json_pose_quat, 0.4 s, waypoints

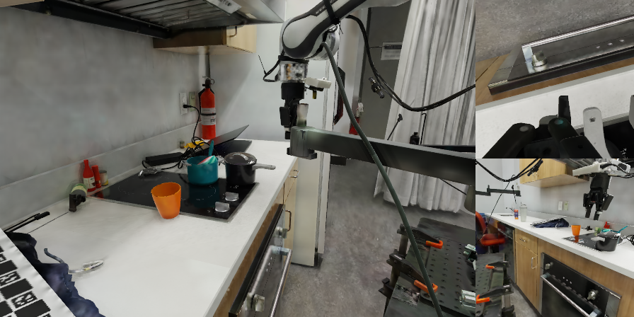R 565 -49 186, -7 7 -99, -9 99 8, 48. Camera 152 751 371, 60 -75 -28, -78 -62 0
{"arm": {"position": [0.565, -0.049, 0.186], "rotation": [0.033, 0.048, -0.998, -0.038], "gripper": 0.048}}

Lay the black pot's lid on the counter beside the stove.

{"arm": {"position": [0.738, -0.005, 0.153], "rotation": [0.000, 0.028, -1.000, -0.001], "gripper": 0.044}}
